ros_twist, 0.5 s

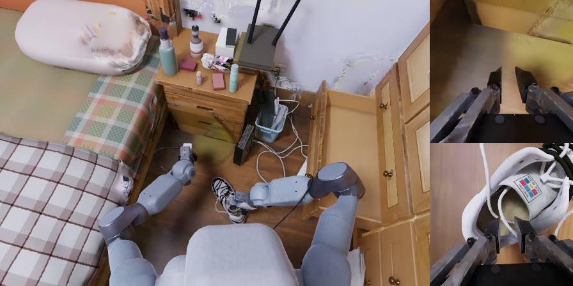R 356 -107 77, 4 25 -97, 99 -17 0, 21. L 659 133 150, 67 -3 -74, -4 -100 0, 20. Camera 27 38 1448, 47 -3 -88, -5 -100 1

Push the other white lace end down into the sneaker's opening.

right_twist: {linear: {x: -0.001, y: 0.000, z: 0.000}, angular: {x: 0.00, y: 0.00, z: 0.00}}
right_gripper: {position: 0.000}
left_twist: {linear: {x: 0.000, y: 0.000, z: 0.000}, angular: {x: 0.00, y: 0.00, z: 0.00}}
left_gripper: {position: 0.020}
